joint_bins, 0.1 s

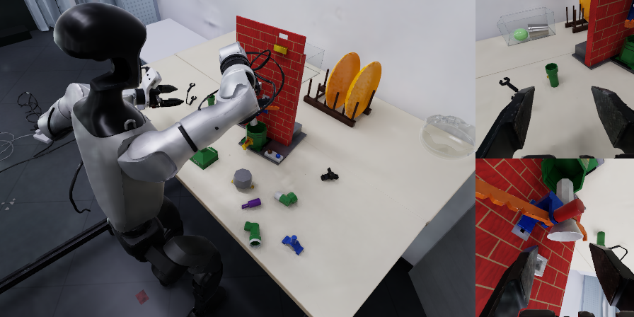R joints -116 -35 87 19 -86 -59 -2, 374 20 174, 47 32 -82, -82 50 -27, 52. L joints 26 44 22 -40 -39 22 -8, 262 231 120, 95 -19 -26, -23 -96 -14, 59. Camera -118 -534 683, 44 54 -72, 77 -64 0

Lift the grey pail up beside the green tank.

132 116 119 123 146 130 142 155 128 128 128 128 128 128 128 179
